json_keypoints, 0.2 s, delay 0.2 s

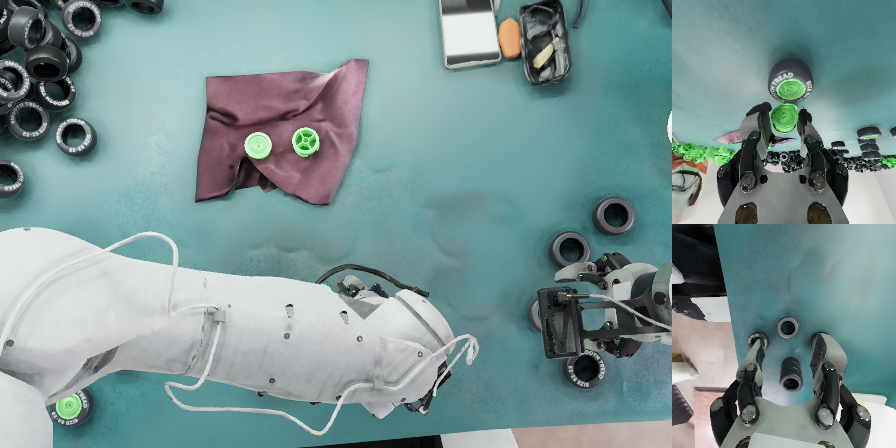R 237 -256 110, 0 40 -92, 100 0 0, 66. L 262 10 38, 20 17 -97, -61 79 1, 34. Camera 225 17 960, 16 -1 -99, -9 -100 0
{"right": {"points": [237.2, -303.8, 220.3, 194.3, -255.4, 110.4, 280.3, -255.8, 110.3]}, "left": {"points": [238.1, -9.9, 154.2, 245.5, 31.7, 38.8, 278.1, -10.9, 38.0]}}

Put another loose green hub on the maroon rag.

{"right": {"points": [237.5, -303.9, 220.4, 194.6, -255.5, 110.7, 280.1, -255.8, 110.4]}, "left": {"points": [240.5, -10.1, 192.7, 252.7, 24.6, 76.9, 275.9, -5.8, 76.5]}}
